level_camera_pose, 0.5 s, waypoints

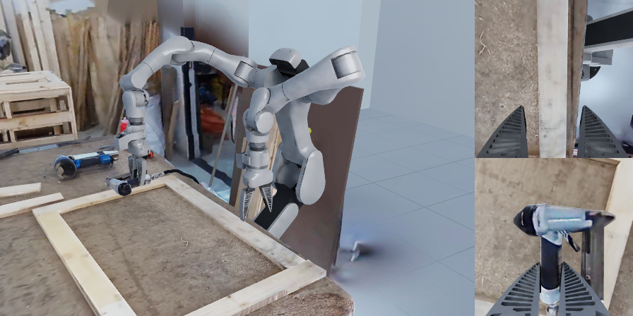R -405 696 1634, -4 100 -5, -76 1 65, 36. L 65 698 1355, 0 100 0, 81 0 59, 104. Base. Camera 813, 0 34 94, 100 0 0
R399674659496600495424501565036 L516675589500600500581500559104 B500500500

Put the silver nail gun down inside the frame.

R401677635495600492418500558000 L516675589500600500581500559105
